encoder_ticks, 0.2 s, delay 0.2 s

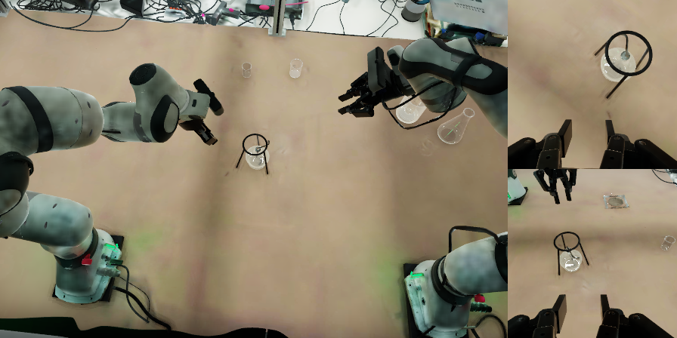R joints 21 -10 4 -138 59 133 -106, 434 -195 292, 1 71 -71, 100 -1 0, 41. L joints -8 -12 -37 -152 -43 156 45, 352 191 183, 9 -34 -94, -78 -60 14, 41. Camera -230 22 1211, 43 2 -90, 9 -100 2
2285,1935,2089,477,2723,3560,843,41,1962,1915,1628,322,1554,3821,2555,41

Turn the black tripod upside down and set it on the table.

2285,1935,2089,477,2723,3560,843,40,1960,1949,1544,326,1647,3909,2473,40
